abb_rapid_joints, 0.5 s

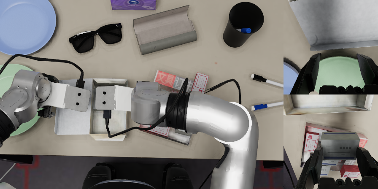R joints -109 -29 87 -1 66 74 24, 280 -15 97, 21 -1 -98, 98 1 21, 48. L joints -108 77 -112 -9 -25 25 -59, 281 201 80, 9 -2 -100, -98 15 -9, 57. Camera 94 -10 905, 24 1 -97, 3 -100 0
T_ROB_R: MoveAbsJ [-109.5,-28.6,87.4,-1.1,65.7,73.7,24.2], vmax, fine, tool0;
T_ROB_R: g_MoveTo 47.6;
T_ROB_L: MoveAbsJ [-108.4,76.7,-111.6,-9.1,-25.3,24.8,-59.0], vmax, fine, tool0;
T_ROB_L: g_MoveTo 57.5;

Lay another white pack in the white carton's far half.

T_ROB_R: MoveAbsJ [-112.4,-13.5,87.4,16.2,63.9,73.3,27.9], vmax, fine, tool0;
T_ROB_R: g_MoveTo 36.9;
T_ROB_L: MoveAbsJ [-106.3,80.9,-114.1,6.9,-19.0,-0.1,-67.2], vmax, fine, tool0;
T_ROB_L: g_MoveTo 56.7;
